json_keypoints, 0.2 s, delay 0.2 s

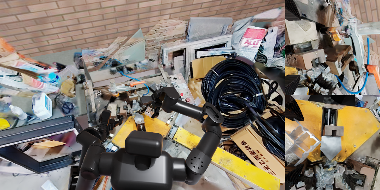R 420 -31 165, -10 25 -96, 93 38 0, 87. L 377 226 170, 80 -12 -58, -16 -99 -1, 105. Camera -111 1 1328, 50 3 -87, 8 -100 1
{"right": {"points": [431.9, -60.8, 280.3, 370.2, -51.1, 164.7, 469.5, -10.7, 164.7]}, "left": {"points": [280.5, 240.4, 240.5, 366.9, 164.1, 169.7, 386.5, 287.7, 170.9]}}

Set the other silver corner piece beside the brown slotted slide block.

{"right": {"points": [420.5, -40.9, 281.6, 377.6, 3.9, 168.2, 473.0, -5.4, 169.0]}}
